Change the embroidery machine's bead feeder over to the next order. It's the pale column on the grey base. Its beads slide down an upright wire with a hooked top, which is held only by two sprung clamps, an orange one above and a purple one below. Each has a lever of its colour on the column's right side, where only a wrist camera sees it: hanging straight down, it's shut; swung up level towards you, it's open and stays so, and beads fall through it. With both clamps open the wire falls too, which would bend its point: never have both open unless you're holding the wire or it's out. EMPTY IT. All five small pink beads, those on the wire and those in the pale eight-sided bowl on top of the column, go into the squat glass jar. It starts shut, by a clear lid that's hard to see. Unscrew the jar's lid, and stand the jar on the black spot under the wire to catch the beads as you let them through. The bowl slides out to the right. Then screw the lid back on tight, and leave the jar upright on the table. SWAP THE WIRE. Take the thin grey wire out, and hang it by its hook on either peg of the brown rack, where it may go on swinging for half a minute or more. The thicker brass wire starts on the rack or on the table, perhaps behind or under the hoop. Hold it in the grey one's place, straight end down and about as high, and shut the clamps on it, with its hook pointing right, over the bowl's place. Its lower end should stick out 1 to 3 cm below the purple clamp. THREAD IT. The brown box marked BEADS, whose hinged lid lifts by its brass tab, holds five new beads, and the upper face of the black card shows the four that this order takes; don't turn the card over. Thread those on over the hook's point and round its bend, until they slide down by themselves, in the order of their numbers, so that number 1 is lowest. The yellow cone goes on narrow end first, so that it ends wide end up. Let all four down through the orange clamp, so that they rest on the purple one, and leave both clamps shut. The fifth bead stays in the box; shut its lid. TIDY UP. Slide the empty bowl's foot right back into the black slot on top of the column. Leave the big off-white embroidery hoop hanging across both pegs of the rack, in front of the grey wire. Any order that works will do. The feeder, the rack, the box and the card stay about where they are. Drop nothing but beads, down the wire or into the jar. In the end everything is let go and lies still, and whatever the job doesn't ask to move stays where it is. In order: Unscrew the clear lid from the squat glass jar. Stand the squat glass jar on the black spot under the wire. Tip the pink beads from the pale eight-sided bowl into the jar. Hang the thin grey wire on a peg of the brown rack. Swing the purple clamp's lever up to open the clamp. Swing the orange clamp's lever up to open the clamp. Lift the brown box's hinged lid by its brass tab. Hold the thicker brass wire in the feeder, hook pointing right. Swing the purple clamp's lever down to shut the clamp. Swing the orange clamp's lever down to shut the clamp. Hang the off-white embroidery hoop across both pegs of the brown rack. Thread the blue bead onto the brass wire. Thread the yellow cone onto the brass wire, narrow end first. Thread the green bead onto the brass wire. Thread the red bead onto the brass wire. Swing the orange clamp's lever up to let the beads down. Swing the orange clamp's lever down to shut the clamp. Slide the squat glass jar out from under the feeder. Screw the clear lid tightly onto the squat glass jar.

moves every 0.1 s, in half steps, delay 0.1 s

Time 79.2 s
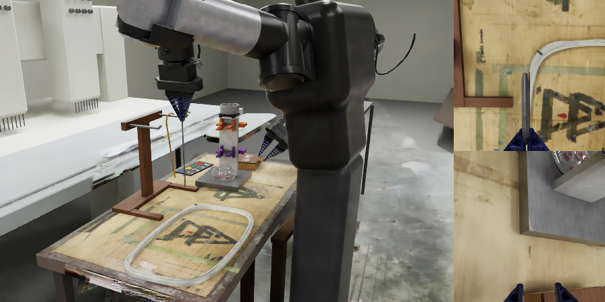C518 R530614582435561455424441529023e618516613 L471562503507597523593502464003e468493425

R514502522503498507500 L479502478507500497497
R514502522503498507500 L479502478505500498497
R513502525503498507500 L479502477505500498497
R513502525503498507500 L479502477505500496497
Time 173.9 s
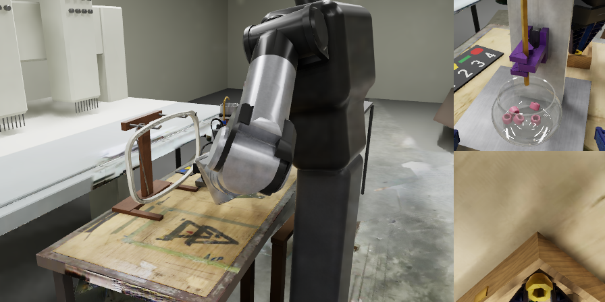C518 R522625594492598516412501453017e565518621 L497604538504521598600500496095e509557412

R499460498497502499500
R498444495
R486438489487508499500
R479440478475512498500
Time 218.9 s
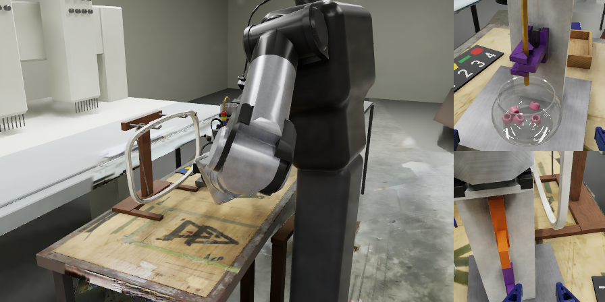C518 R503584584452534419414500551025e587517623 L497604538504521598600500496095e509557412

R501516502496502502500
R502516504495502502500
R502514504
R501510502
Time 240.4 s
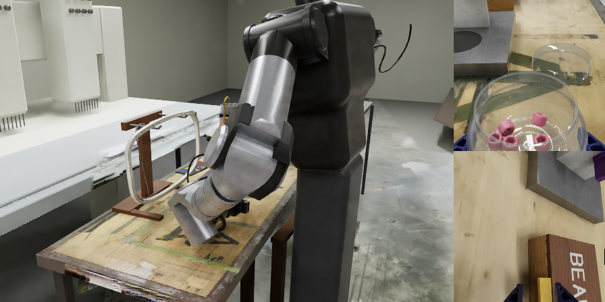C518 R538614594430555454432430520023e616514615 L505622515534521591594500465072e508557412

L503506501
hold
hold
hold
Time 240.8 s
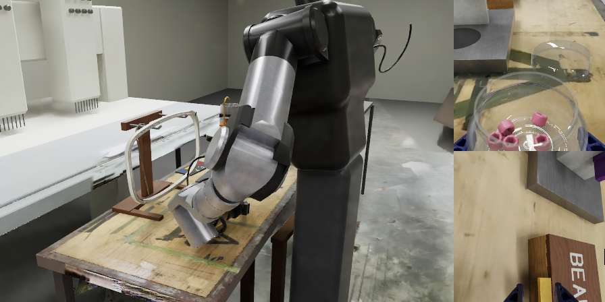C518 R538614594430555454432430520023e616514615 L505623515534521591594500465072e508558413

hold
R499502492498502495540
R497502484496504491540
R492504466495506483540
R488506453490508474533
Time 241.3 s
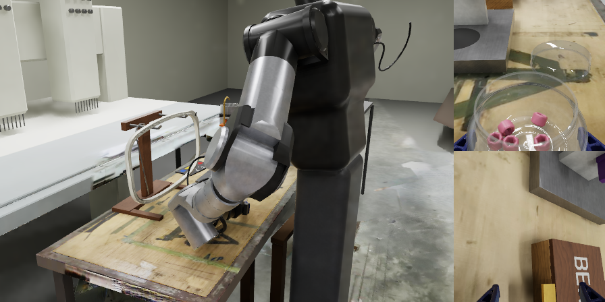C518 R538615591432558455428434523061e615513615 L505623515535521591594500465072e508558413

R486504443488510473521
R486504443489512470509
R486502443491514469500
R482498445493514470500
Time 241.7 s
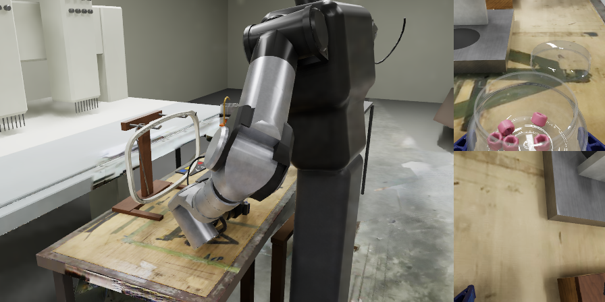C518 R536617581442568456418454535088e611509618 L505623515535521591594500465072e508558413

R485498447496514471500
R484498450498514470500
R486498449498516470500
R486496454498516470500
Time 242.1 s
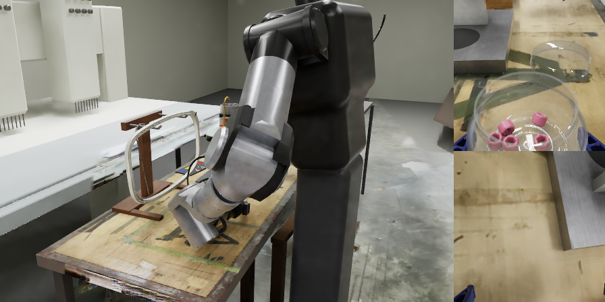C518 R533617572453579460416474547088e598507622 L505623515535521591594500465072e508558413

R487496456500518471500
R487494460503516472500e443524505
R488492457505516472500e442536502
R483492457505518472500
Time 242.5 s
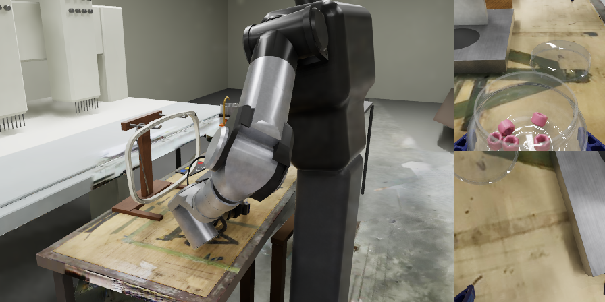C518 R531617564467589467420492559088e584509623 L506623515535521591594500465072e508558413

R483490451506518473500
R480490454511516475500
R480490445513514475500
R478490442517516475500e374548449
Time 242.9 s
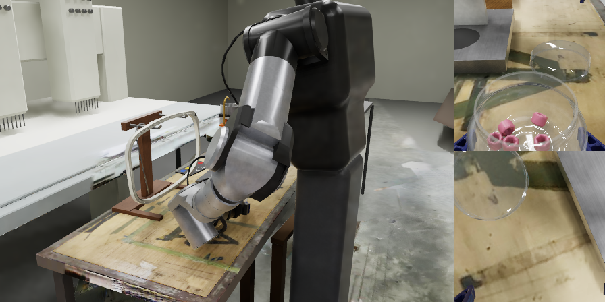C518 R529616554483596476429505570088e564517620 L506623515535521591594500465072e508558413

R478492442518512481500e385548437
R482494445515506489500
R486494458514504492500
R487496466512502492500
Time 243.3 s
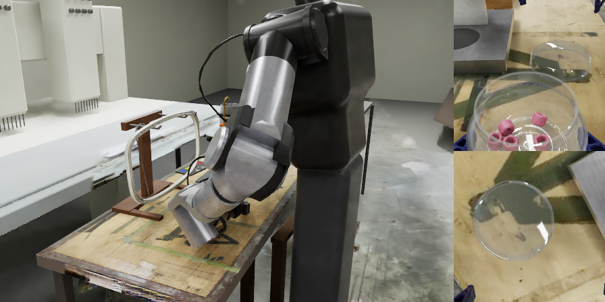C518 R526615543495599489436505577088e543524609 L506623515535521591594500465072e508558413

R489498481507502497500
R493498484505502498500
R495498485505500498500
R494498481505500498500
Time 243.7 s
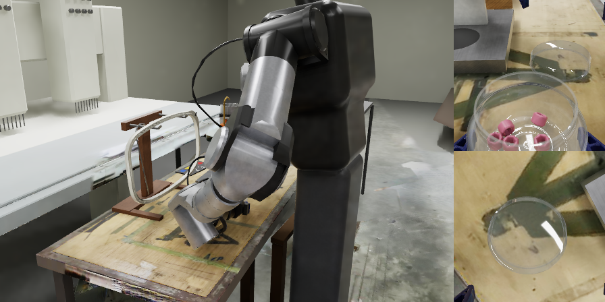C518 R525614539498600494437504578088e534526601 L506623515535521591594500465072e508558413

R496498486505500498500
R494498485504500498500
R494498487505502498500
R496498486506502499500
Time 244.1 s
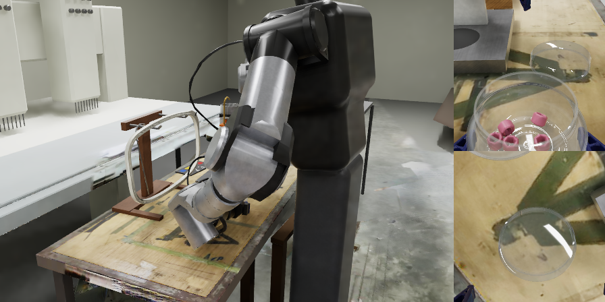C518 R525614536500600498437502578088e530527597 L506623515535521591594500465072e508558413

R496498491
R497500497
hold
hold
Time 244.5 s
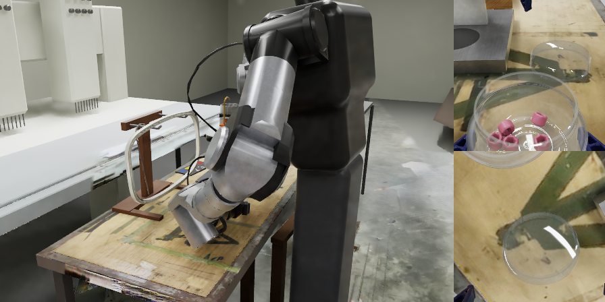C518 R524614534501600500438501578088e528527594 L506623515535521591594500465072e508558413

hold
R498514501
R498528501
R501536502
R500532500
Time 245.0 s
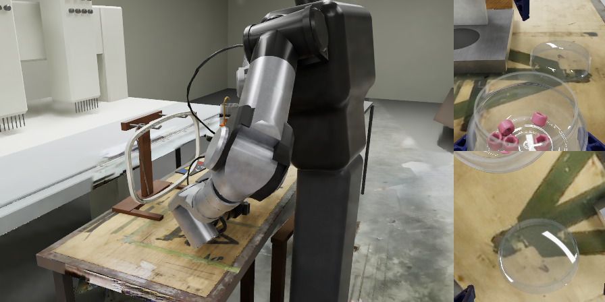C518 R524617535500600500438500578088e529529593 L506623515535521591594500465072e508558413

R500526500
R502516499
R502514499
R502514499
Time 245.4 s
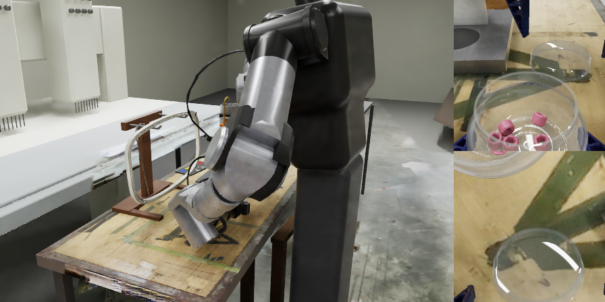C518 R523622535500600500438500578088e529531593 L506623515535521591594500465072e508558413

R502516499
R502516499
R502512499
R502510499
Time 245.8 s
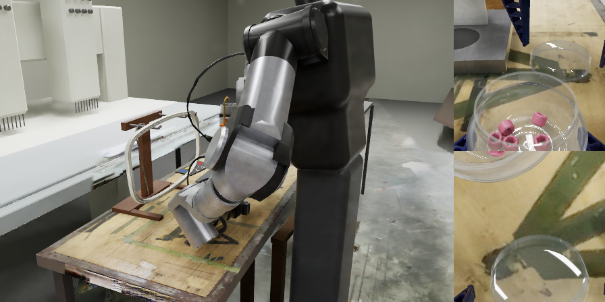C518 R524625535500600500438500578088e530533593 L506623515535521591594500465072e508558413

R499506498
R501504497
hold
hold
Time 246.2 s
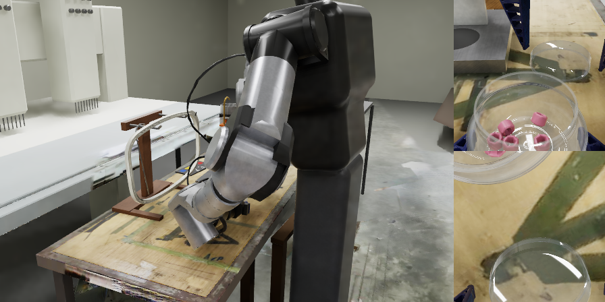C518 R524626535500600500438500578088e530533592 L506623515535521591594500465072e508558413

R500500500500500500460
R500500500500500500460
R500500500500500500460
R500500500500500500460
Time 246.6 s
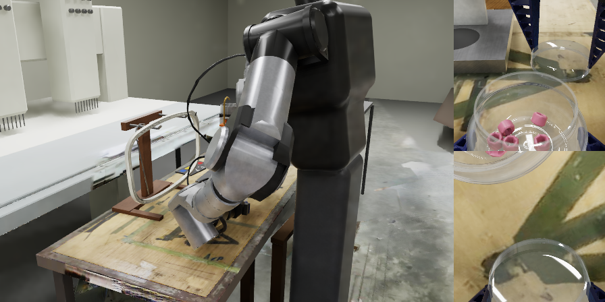C518 R524626535500600500438500578065e530533592 L506623515535521591594500465072e508558413

R500500500500500500460
R500500500500500500460
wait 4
R500488500
R500478500
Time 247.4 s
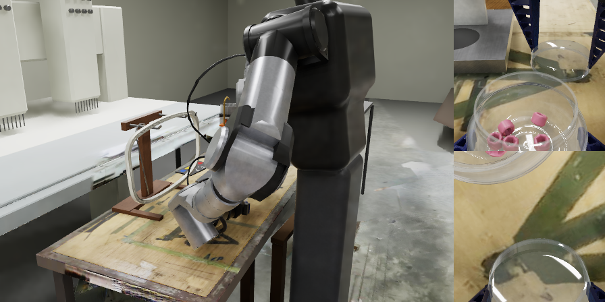C518 R524625535500600500438500578065e529533592 L506623515535521591594500465072e508558413

R490458491
R484446483500504500490
R468450466498508501490
R458462455498508501490
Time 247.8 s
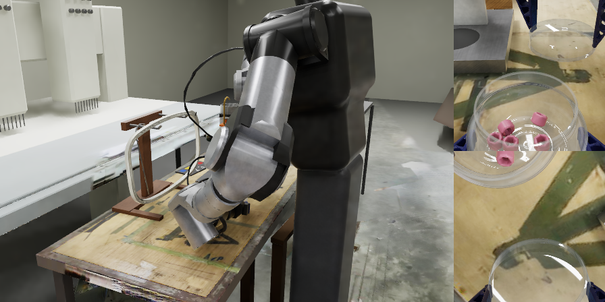C518 R522617532501600500440501580065e527529591 L506623515535521591594500465072e508558413

R457472458499508503490
R460478459501510502490
R465484461501508502490
R467488464501506502490e486506464
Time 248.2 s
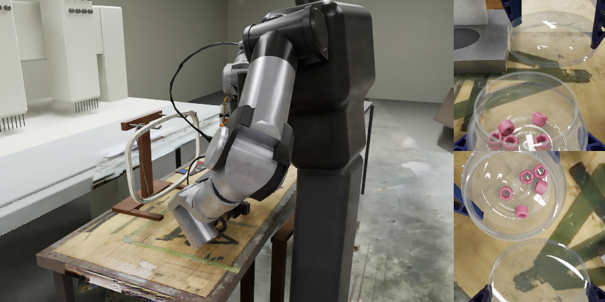C518 R514612523500600499444501583065e522528583 L506623515535521591594500465072e508558413

R474490472500506500490e490506472
R486494482
R487498486
R488500483500502500490
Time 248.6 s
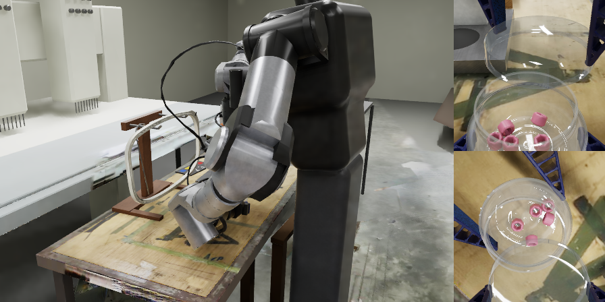C518 R509610518500600499447501585065e520528578 L506623515535521591594500465072e508558413

R488500483
R491500489502504499490
R491500489
R491500489
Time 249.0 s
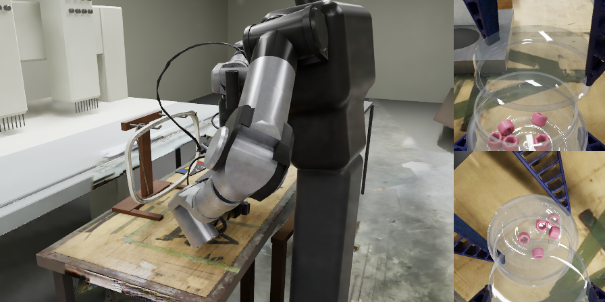C518 R507611515500600500448500586065e519529575 L506623515535521591594500465072e508558413

R491500489
R493498490
R496498495e496488495
Re496488500
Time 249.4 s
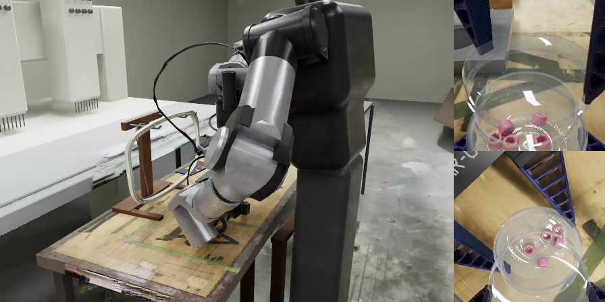C518 R506611513500600500449500586065e518529572 L506623515535521591594500465072e508558413

hold
hold
hold
R499508503
R499518503
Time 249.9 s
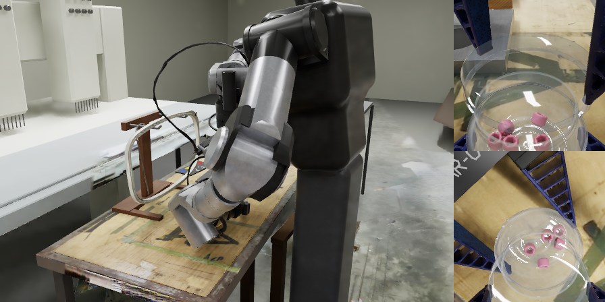C518 R506611513500600500449500586065e518527572 L506623515535521591594500465072e508558413

R499522503
R500518500
R502510499
R502510499
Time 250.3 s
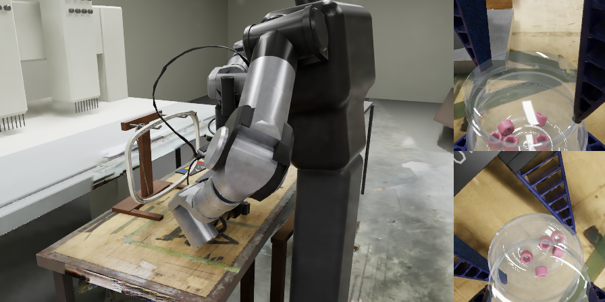C518 R505614513500600500449500586065e518529572 L506623515535521591594500465072e508558413

R503514501
R503516501
R503514501
R503510501
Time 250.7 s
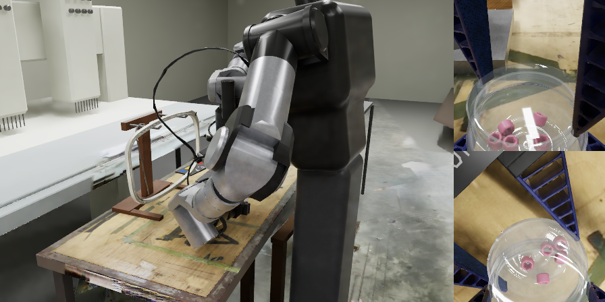C518 R505617513500600500449500586065e519530572 L506623515535521591594500465072e508558413

R501506502
R501504502
hold
hold
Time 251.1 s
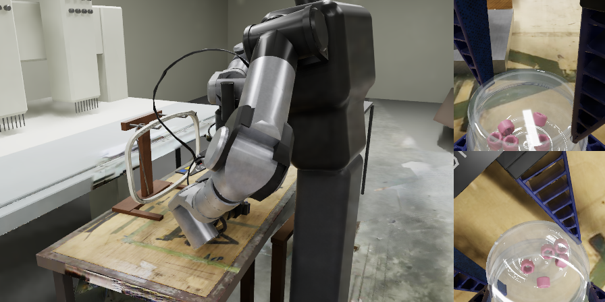C518 R505618513500600500449500586065e519531571 L506623515535521591594500465072e508558413

hold
R503500501500512500490
R502498499500524500490
R500498500498544501490
R500498500498560501490
R500498500500566500490
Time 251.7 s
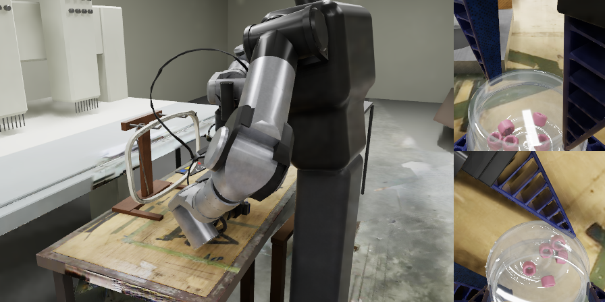C518 R505618513499600499472500596065e519532572 L506623515535521591593500464072e508558413

R502498499500564500490
R502500499497564499490
R501498497497564499490
R501498497498564501490
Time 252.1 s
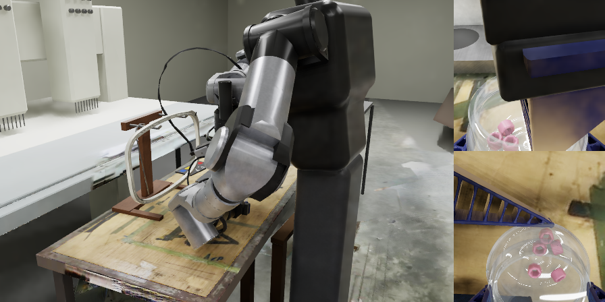C518 R505618514499600500521501598065e521535574 L506623515535521591593500464072e508558413

R501498497498564501490
R501498497497564499490
R501498497497564499490
R501498497498550501490
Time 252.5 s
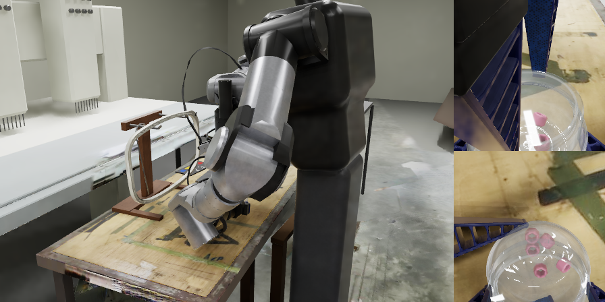C518 R505618514499600500564501577065e523538576 L506623515535521591593500465072e508558413

R501498497498536501490
R500498496498532501490
R498498496498530501490
R498498496497530499490
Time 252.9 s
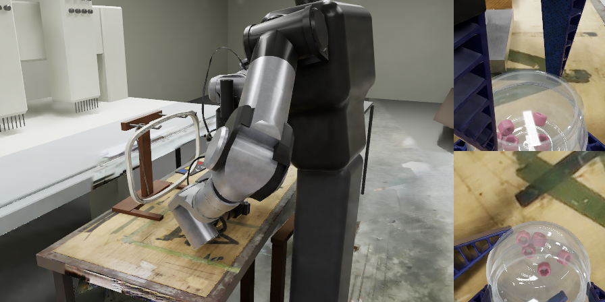C518 R505618514498600500583501556065e525541577 L506623515535521591593500465072e508558413

R501498497497530499490
R499498498498532501490e499492507
R497498499498532501490e496490506
R496498500498516501490
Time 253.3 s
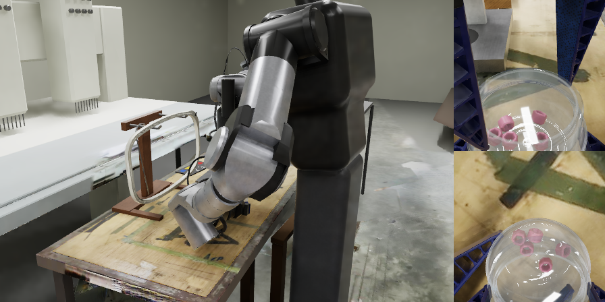C518 R506618514499600500593501536066e526541578 L506623515535521591593500464072e508558413

R497498497
R497498497
R497498497
R497498497
R497498497
R497500497
R497500497
R498498496
R498498496
R497500497
R497500497
R498498496
R498498496500502500521 L500500500500502500522
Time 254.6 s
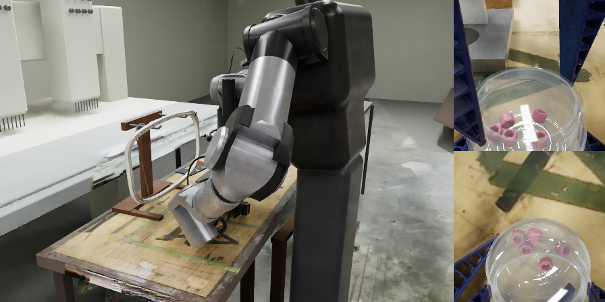C518 R506618514499600500595501532066e526541579 L506623515535521591594500465072e508558413

R498498496500502500521 L500500500500502500522
R498500496500498500518 L500500500500502500519
L503502497
R502488499 L502500490
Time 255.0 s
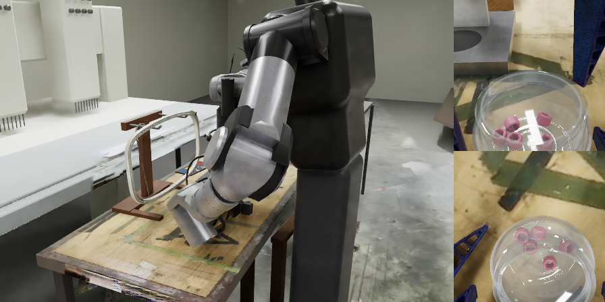C518 R505617514499600499595501531085e525540579 L505623516535521591593500464093e507558413

R502476499e488474503 L500500485
R500472500e486470504 L499500483
R500474504 L495498478
R502472504 L492496473
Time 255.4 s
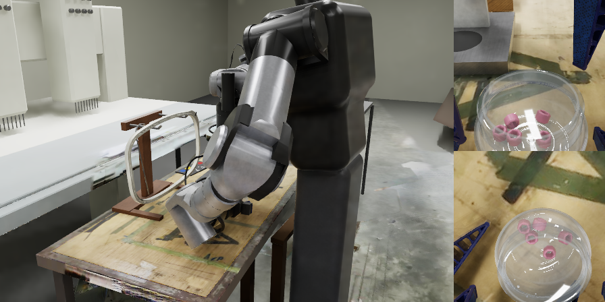C518 R505613513499600499595501531085e524537579 L504622514535520591593500464093e507558413

R501472502 L492496473
R501476502 L495496474
R501480502 L496498476
R501484502e491472504 L496498482
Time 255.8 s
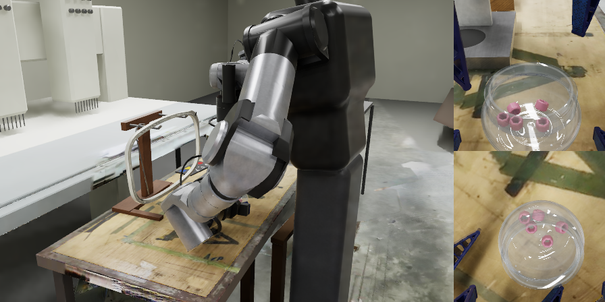C518 R505608513499600499595502532085e523534579 L503620510535520591593500464093e507555411

R501488502e491470504 L496498482
R500492504 L497498479
R503494503 L498500481
R503494503 L497500484
